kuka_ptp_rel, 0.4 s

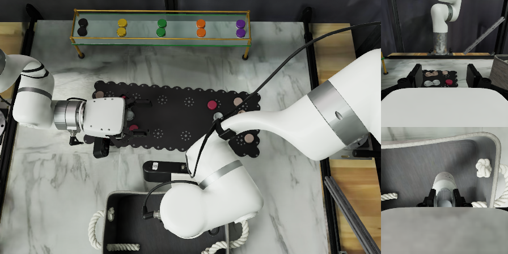R joints 31 17 -75 0 60 120, -278 -75 163, 1 -1 -100, -1 -100 1, 24. L joints -2 12 -19 180 86 0, -20 34 149, -1 -100 0, -100 1 0, 70. Camera -340 -81 978, 34 1 -94, 1 -100 -1

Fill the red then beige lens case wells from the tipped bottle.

R: PTP_REL {A1 -0.99, A2 -3.72, A3 -8.59, A4 -0.01, A5 12.48, A6 2.62}
R: GRIP(11.8)
L: GRIP(70.0)
